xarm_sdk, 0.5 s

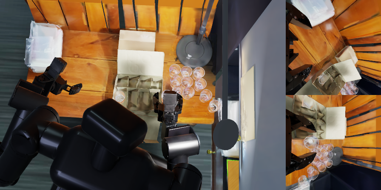R 354 -75 153, 67 24 -70, 34 -94 0, 46. L 271 327 161, 55 -16 -82, -28 -96 0, 82. Camera 14 -108 1620, 20 8 -98, 39 -92 0
right.set_servo_cartesian([354.1, -75.3, 152.8, 179.7, -45.2, 20.4])
right.set_gripper_position(476)
left.set_servo_cartesian([270.8, 326.5, 160.8, 179.8, -34.9, -15.9])
left.set_gripper_position(850)

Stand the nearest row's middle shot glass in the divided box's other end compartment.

right.set_servo_cartesian([348.3, -44.2, 153.5, 179.7, -45.5, 20.4])
right.set_gripper_position(0)
